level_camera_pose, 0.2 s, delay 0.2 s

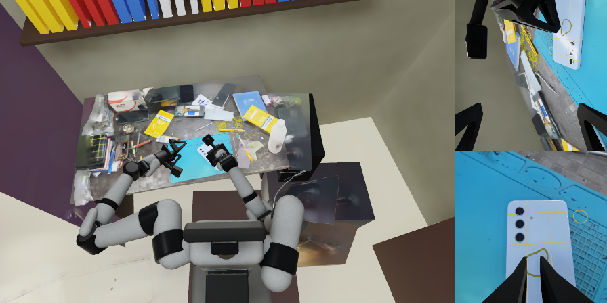R -108 1166 603, -45 75 49, 74 0 67, 12. L -232 1060 569, 67 45 60, -39 89 -23, 88. Camera 1213, -2 88 47, 100 2 0
R473791401455575549574500567012 L442765392567545560461589477088

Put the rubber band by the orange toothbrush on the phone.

R487790409464576554583500556021 L442765392567545560461589477090
